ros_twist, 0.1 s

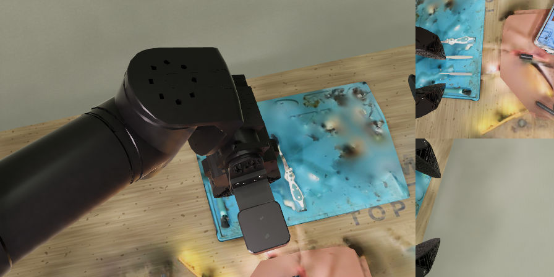R 483 -343 260, 94 24 -24, 25 -97 1, 92. L 478 -91 91, 15 -19 -97, 14 97 -17, 38. Camera 162 94 761, 52 -20 -83, -37 -93 0

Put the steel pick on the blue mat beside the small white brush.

finished: true
